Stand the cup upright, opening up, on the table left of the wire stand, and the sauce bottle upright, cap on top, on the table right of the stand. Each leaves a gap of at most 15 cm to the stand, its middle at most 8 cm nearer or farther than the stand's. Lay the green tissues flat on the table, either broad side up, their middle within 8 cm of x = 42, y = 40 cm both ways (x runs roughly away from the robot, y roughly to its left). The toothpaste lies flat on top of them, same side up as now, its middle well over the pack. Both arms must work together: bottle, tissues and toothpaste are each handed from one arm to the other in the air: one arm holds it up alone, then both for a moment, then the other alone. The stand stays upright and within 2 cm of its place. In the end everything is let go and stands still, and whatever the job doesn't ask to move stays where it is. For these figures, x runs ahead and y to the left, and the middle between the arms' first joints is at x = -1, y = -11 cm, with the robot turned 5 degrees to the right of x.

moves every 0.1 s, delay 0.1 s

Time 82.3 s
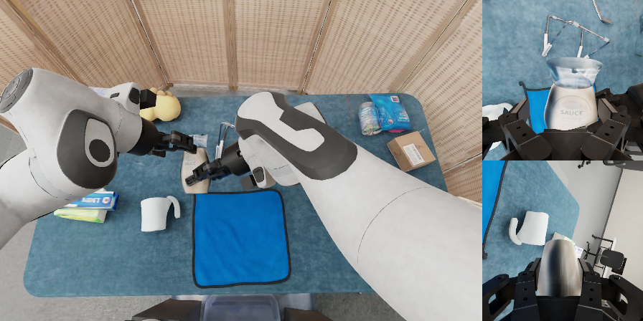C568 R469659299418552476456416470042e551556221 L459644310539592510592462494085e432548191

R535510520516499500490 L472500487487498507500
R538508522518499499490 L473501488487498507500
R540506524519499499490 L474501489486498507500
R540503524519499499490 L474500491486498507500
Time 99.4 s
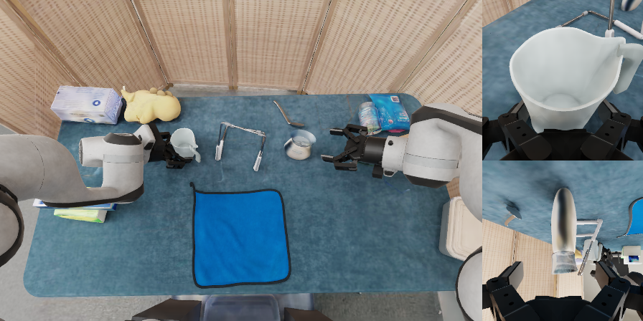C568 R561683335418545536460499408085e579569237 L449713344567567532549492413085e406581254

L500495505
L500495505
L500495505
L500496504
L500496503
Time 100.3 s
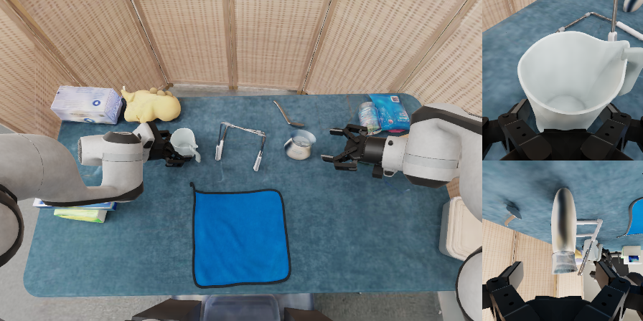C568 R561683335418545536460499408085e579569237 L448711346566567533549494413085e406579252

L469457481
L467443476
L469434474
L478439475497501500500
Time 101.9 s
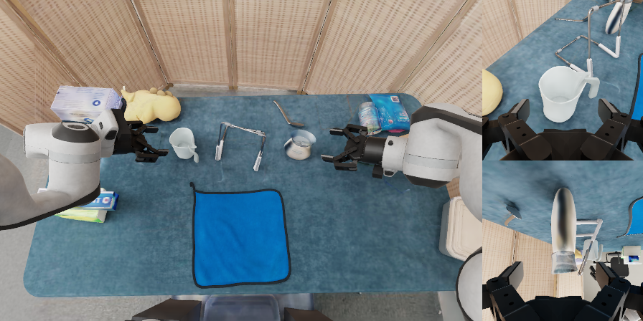C568 R561683335418545536460500408085e579569236 L437685339567567532549493413085e412562235

hold
hold
hold
hold
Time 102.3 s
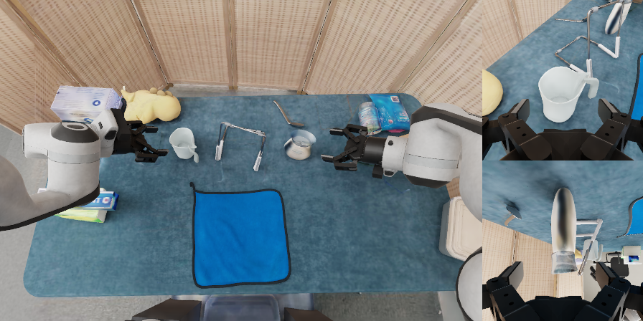C568 R561683335418545536460500408085e579569236 L437684339567567532549493413085e412562235

hold
hold
hold
hold
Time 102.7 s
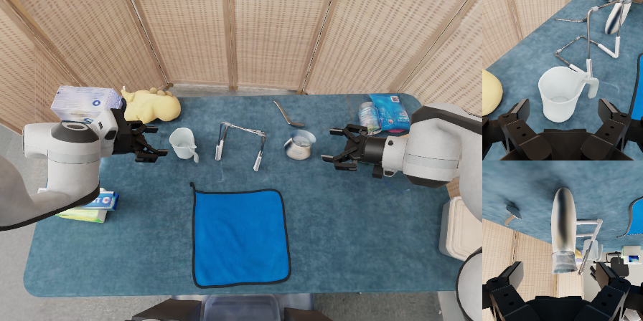C568 R561683335418545536460500408085e579569236 L437684339567567532549493413085e412562235

hold
hold
hold
hold
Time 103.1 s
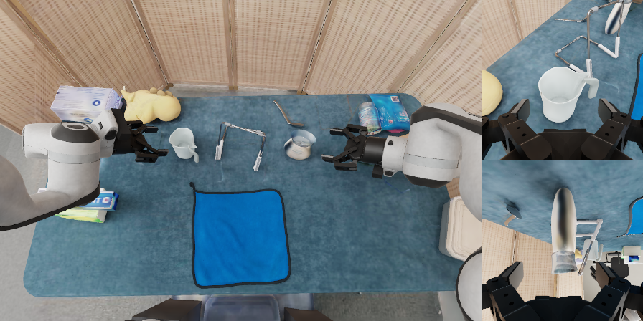C568 R561683335418545536460500408085e579569236 L437684339567567532549493413085e412562235

hold
hold
hold
hold
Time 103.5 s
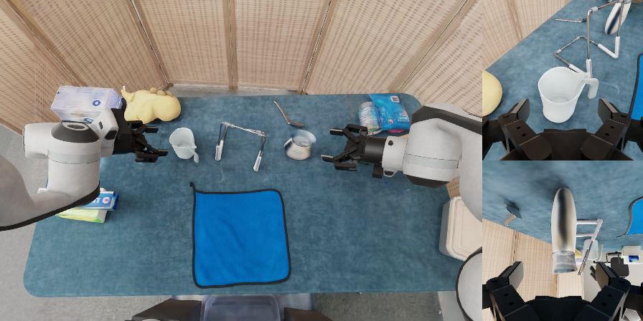C568 R561683335418545536460500408085e579569236 L437684339567567532549493413085e412562235

done
